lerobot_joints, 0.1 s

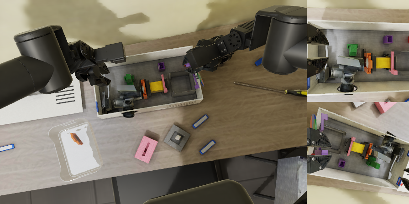R joints 71 -125 -56 -114 -39 21 40, 439 -113 189, 5 43 -90, 95 26 17, 16. L joints 65 143 47 -105 59 37 -34, 448 152 153, -1 -22 -98, -100 0 1, 26. Camera 202 34 990, 16 -3 -99, -16 -99 0
{"right_j1.pos": 70.8, "right_j2.pos": -125.0, "right_j3.pos": -56.4, "right_j4.pos": -113.6, "right_j5.pos": -38.9, "right_j6.pos": 21.0, "right_j7.pos": 40.4, "right_grip.pos": 15, "left_j1.pos": 64.6, "left_j2.pos": 142.8, "left_j3.pos": 47.0, "left_j4.pos": -104.8, "left_j5.pos": 59.5, "left_j6.pos": 36.6, "left_j7.pos": -34.2, "left_grip.pos": 24}

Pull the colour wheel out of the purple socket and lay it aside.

{"right_j1.pos": 65.3, "right_j2.pos": -122.8, "right_j3.pos": -52.5, "right_j4.pos": -123.2, "right_j5.pos": -31.1, "right_j6.pos": 27.5, "right_j7.pos": 40.7, "right_grip.pos": 0, "left_j1.pos": 64.6, "left_j2.pos": 142.8, "left_j3.pos": 47.0, "left_j4.pos": -104.8, "left_j5.pos": 59.5, "left_j6.pos": 36.6, "left_j7.pos": -34.2, "left_grip.pos": 24}
